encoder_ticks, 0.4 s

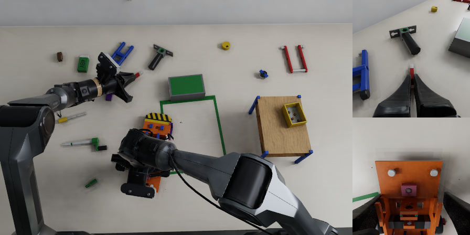R joints 62 130 -95 -2 59 -108, 213 84 24, 4 -1 -100, 16 99 0, 94. L joints -2 141 -77 75 -43 -41, 518 138 19, 55 -67 -50, -77 -63 0, 5. Camera 3 3 850, 41 -1 -91, -2 -100 0
2754,3527,972,2021,2722,825,94,2029,3650,1167,2900,1560,1585,5

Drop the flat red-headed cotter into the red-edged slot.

2756,3487,935,2023,2804,827,95,2029,3650,1167,2900,1560,1585,0
